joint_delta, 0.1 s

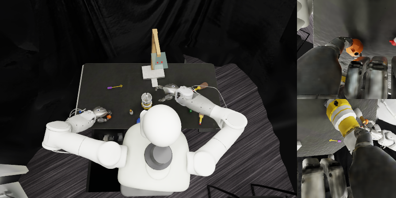R joints 90 -46 -22 99 -74 2 -5, 443 -6 173, -17 53 -83, -94 -34 -3, 74, tips -52 -59 203, -48 -145 202, -17 -80 100, 3 -81 93, 21 -87 83. L joints 82 -78 -52 91 -102 -31 15, 282 375 16, -7 -26 -96, 96 -28 1, 11, tips -30 93 193, -31 113 195, -13 80 100, 8 81 93, 26 87 83. Camera 1 43 1275, 35 2 -94, 9 -100 1

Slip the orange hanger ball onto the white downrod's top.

R500500500500500500500503t500500500i500500500 L525469503524482530505489t500500500
